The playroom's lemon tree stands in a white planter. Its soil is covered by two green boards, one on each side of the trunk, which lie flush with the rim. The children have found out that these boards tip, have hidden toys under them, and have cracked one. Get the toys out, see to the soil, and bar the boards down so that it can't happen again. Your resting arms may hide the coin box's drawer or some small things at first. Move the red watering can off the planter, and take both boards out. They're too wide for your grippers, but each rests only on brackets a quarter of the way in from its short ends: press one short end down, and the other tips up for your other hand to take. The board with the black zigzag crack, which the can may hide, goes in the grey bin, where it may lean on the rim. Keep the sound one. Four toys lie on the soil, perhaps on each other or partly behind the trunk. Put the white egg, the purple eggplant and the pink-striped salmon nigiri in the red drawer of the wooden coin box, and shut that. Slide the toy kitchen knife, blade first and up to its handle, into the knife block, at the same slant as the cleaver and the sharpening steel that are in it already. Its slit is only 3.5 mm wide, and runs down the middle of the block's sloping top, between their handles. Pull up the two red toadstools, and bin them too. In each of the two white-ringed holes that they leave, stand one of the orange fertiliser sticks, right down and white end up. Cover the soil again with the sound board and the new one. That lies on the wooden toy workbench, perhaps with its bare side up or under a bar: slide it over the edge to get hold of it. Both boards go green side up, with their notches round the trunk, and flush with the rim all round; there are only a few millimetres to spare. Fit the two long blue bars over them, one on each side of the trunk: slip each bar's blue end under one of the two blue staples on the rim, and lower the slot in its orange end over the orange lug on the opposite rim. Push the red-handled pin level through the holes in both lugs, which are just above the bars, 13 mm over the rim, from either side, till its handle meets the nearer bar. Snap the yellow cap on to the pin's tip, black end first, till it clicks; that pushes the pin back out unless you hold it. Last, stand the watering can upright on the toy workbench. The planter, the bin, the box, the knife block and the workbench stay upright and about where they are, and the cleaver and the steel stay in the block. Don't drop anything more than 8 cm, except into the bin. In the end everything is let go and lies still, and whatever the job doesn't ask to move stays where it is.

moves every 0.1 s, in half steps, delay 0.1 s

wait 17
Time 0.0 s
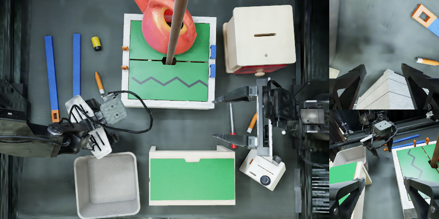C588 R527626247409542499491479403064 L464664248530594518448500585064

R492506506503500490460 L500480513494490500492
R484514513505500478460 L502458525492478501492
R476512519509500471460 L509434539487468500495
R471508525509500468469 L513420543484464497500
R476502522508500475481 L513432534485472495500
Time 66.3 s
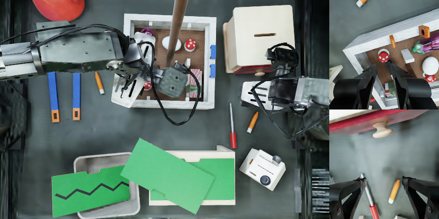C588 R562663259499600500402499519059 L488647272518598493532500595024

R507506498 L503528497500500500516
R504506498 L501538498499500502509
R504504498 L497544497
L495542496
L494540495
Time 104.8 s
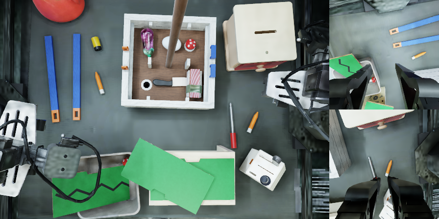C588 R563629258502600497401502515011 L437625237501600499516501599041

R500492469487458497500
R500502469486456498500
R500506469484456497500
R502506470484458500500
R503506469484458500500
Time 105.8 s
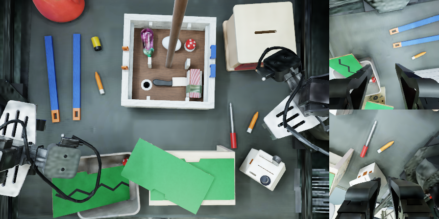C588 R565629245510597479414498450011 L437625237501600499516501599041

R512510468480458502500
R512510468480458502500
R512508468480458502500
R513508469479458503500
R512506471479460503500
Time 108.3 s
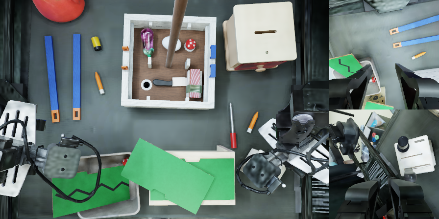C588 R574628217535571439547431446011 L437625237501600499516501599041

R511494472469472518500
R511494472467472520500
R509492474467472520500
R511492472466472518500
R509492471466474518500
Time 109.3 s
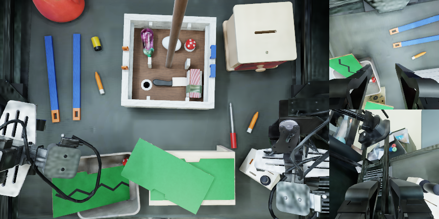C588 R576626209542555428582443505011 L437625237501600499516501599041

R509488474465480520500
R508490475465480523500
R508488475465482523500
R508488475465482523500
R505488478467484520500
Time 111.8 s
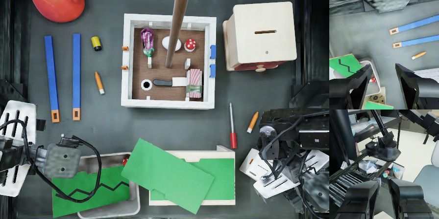C588 R577627200547533418587498549011 L437625237501600499516501599041

R507500498
R504498498
R504498498
R504498498
R504498498
R504498498
R504498498
R504498498
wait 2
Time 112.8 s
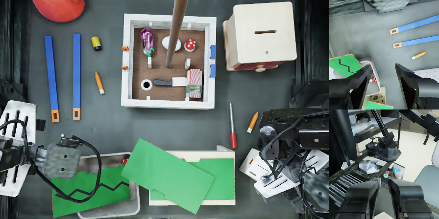C588 R578627200548532418587498550011 L437625237501600499516501599041

R501504498
R500508500
R500510500
R500512500
R500512500
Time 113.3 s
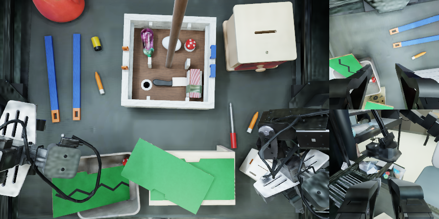C588 R578628199548531418587498550011 L437625237501600499516501599041

R500514500
R500514500
R500514500
R500512500
R500512500
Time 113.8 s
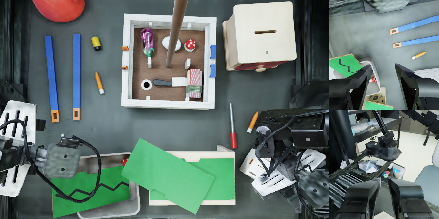C588 R578630199548531418587498550011 L437625237501600499516501599041

R502514501
R500514503
R500510503
R499506502
hold
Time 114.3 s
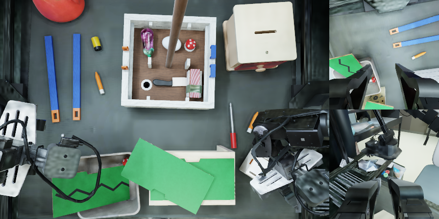C588 R578632199548531418587498550011 L437625237501600499516501599041

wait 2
R500486503
R502466504
R505464515502508501500
R502470525500514503500
R500484534500520503500
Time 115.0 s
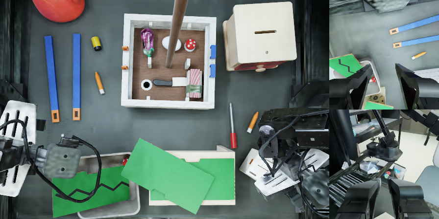C588 R579629200547531417587498549011 L437625237501600499516501599041

R503492534500522500500
R505496531501520498500
R503498527501516498500
R503498524501514498500
R503498521500512500500
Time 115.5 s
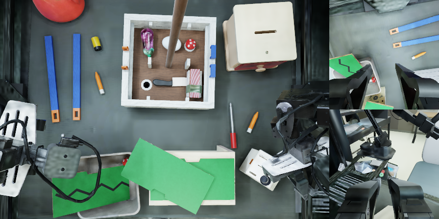C588 R580627206535531412593498537011 L437625237501600499516501599041

R503498518500510500500
R503498515500510500500
R501500511500508500500
R501498511500506500500
R501498511500506500500
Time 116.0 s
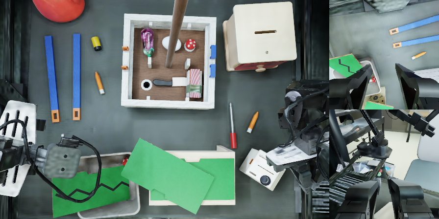C588 R581627209530531410595497531011 L437625237501600499516501599041

R501500511500506500500
R499500510500506500500
R499500510
R501498508500504500500
R499498507500506500500
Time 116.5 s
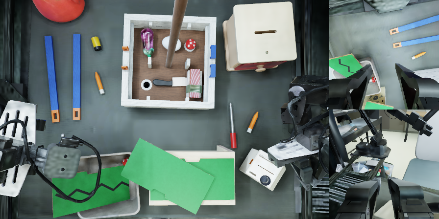C588 R581627211527531409596497528011 L437625237501600499516501599041

R500498506
R499500504
hold
hold
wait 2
R499504502
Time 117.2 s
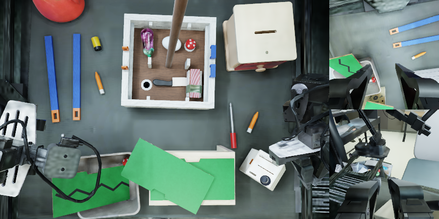C588 R581627212525531408597498526011 L437625237501600499516501599041

R499508502
R499510502
R499512502
R499512502
R499514502
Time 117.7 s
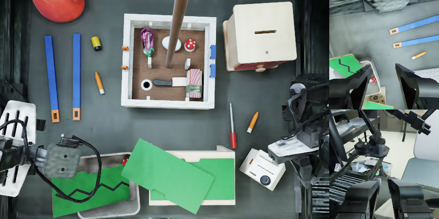C588 R581628212525531408597498526011 L437625237501600499516501599041

R499514502
R499514502
R500514500
R500512500
R497512500
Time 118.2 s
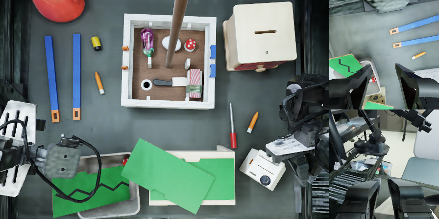C588 R581631212525531408597498526011 L437625237501600499516501599041

R500512500
R500510500
R500506500
hold
hold
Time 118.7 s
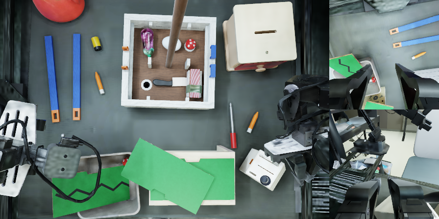C588 R581632212525531408597498526011 L437625237501600499516501599041

hold
R502484501
R502466501
R482464506
R457472513
R447484515
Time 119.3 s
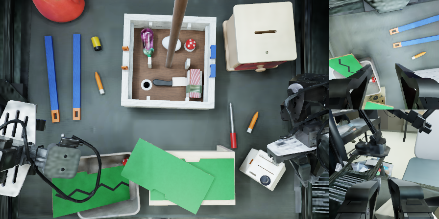C588 R580629212526531408596497526011 L437625237501600499516501599041

R446490514
R451494514
R456494512
R462494510
R465494510
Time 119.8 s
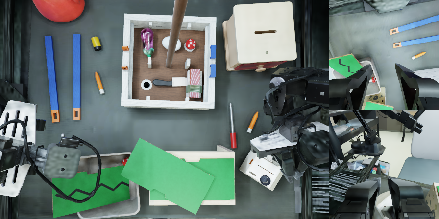C588 R571628215526531408596497526011 L437625237501600499516501599041

R471494507
R474494506
R476492506
R479494506
R480494504
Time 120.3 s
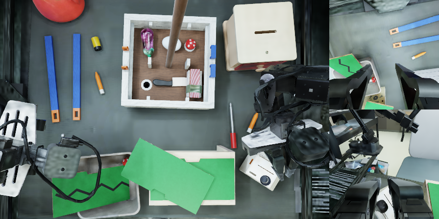C588 R567628216526531408597497526011 L437625237501600499516501599041

R480494504
R480494504
R480492504
R485492503
R489494501
